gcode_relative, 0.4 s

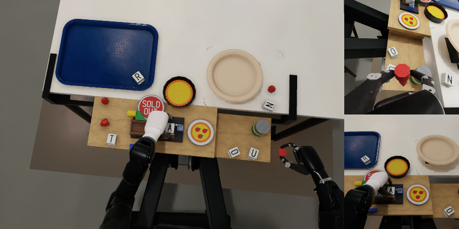R 371 -328 119, 18 71 -68, 96 2 27, 25, tips 0 101 182, 1 141 180, -8 100 123, -30 101 120, -51 110 120. L 435 86 41, 0 -49 -87, 100 0 0, 37, tips 12 104 185, 12 156 185, 14 106 127, 37 110 123, 59 116 121. Camera 226 54 1233, 22 2 -98, 9 -100 0

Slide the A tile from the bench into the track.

T1 G91 G1 X0.0 Y0.0 Z0.0 A0.0 B0.0 C0.0 S9.4
T2 G91 G1 X-1.6 Y3.5 Z0.4 A0.2 B0.0 C0.7 S21.5
